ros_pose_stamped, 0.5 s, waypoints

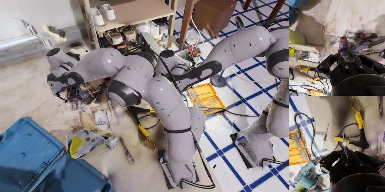R 329 237 142, -6 5 -100, 12 99 4, 14. L 465 718 142, -4 -6 -100, 96 26 -6, 40. Camera -261 474 1056, 57 -13 -81, -23 -97 0
right_pose: {position: {x: 0.3288, y: 0.2374, z: 0.1425}, orientation: {x: -0.061, y: -0.997, z: -0.022, w: 0.032}}
right_gripper: {position: 0.0141}
left_pose: {position: {x: 0.4651, y: 0.7175, z: 0.1423}, orientation: {x: 0.608, y: 0.793, z: -0.038, w: 0.004}}
left_gripper: {position: 0.0396}

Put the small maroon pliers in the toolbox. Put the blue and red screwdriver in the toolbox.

right_pose: {position: {x: 0.3587, y: 0.2505, z: 0.1608}, orientation: {x: -0.038, y: -0.999, z: 0.000, w: 0.001}}
right_gripper: {position: 0.0000}
left_pose: {position: {x: 0.4718, y: 0.6833, z: 0.1638}, orientation: {x: 0.539, y: 0.840, z: -0.058, w: -0.004}}
left_gripper: {position: 0.0000}
